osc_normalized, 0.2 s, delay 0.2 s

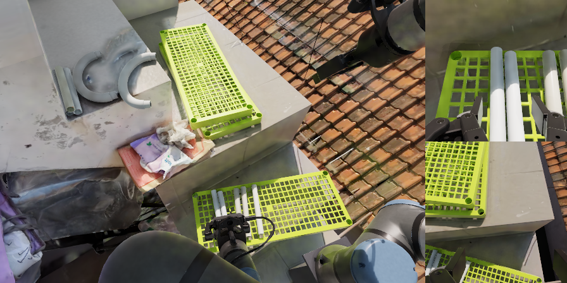R 396 -340 545, 47 5 -88, 8 -100 -1, 88. L 276 -36 122, 71 -11 -70, -17 -98 -1, 54. Camera 98 57 911, 51 -18 -84, -35 -94 -1

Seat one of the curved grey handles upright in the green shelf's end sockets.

[0.325, 0.596, 0.050, 0.003, 0.007, 0.404, -1.00, 0.000, 0.000, 0.000, 0.000, 0.000, 0.000, -0.24]
